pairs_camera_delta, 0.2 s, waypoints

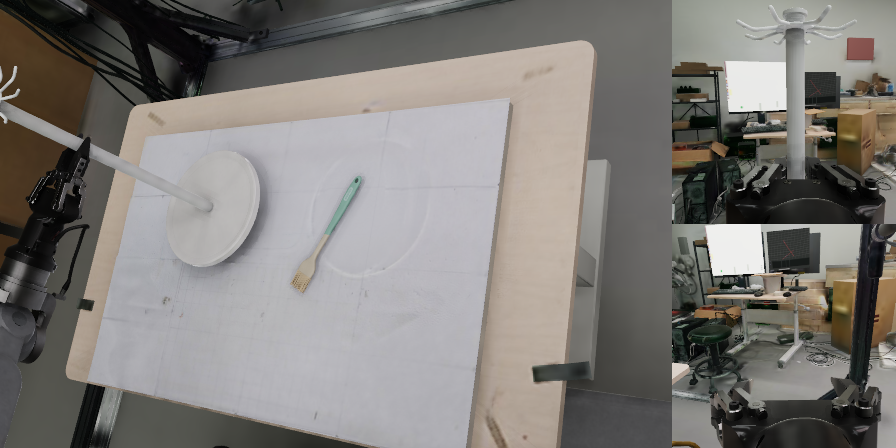R 537 -52 569, 8 -82 57, 83 -26 -49, 88. L -365 -119 1014, 34 -93 16, 77 18 -62, 19. Camera 869, -56 -28 -78

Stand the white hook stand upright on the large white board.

L: position x=+11 y=+6 z=+14 rotation rx=-0.3 ry=+0.1 rz=+0.2 grip=-19
